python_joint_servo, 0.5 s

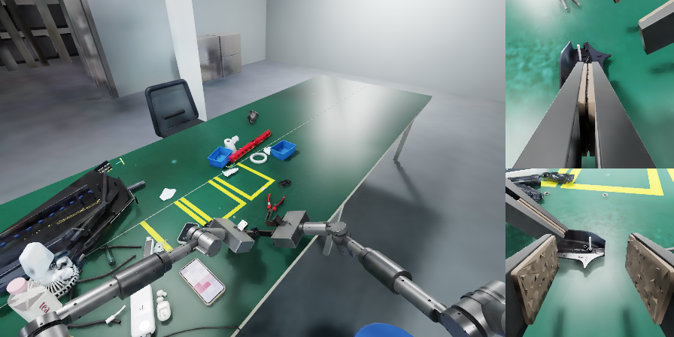R joints 138 -101 -91 -24 90 40 -94, 718 -44 52, 43 75 -50, 87 -50 0, 46. L joints 46 116 -73 -42 -21 26 11, 706 17 32, 54 -54 -65, -71 -71 0, 0. Torso joints 284. Base. Camera 82 0 798, 81 1 -58, 0 -100 -1
right.servo_j([2.407, -1.766, -1.586, -0.424, 1.567, 0.706, -1.643])
right.gripper.move(0.046)
left.servo_j([0.806, 2.024, -1.272, -0.728, -0.363, 0.445, 0.184])
left.gripper.move(0.000)
torso.move(0.284)
base.move(0.000, 0.000, 0.000)

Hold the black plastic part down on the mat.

right.servo_j([2.419, -1.771, -1.582, -0.404, 1.573, 0.702, -1.656])
left.servo_j([0.797, 2.026, -1.272, -0.698, -0.378, 0.423, 0.197])
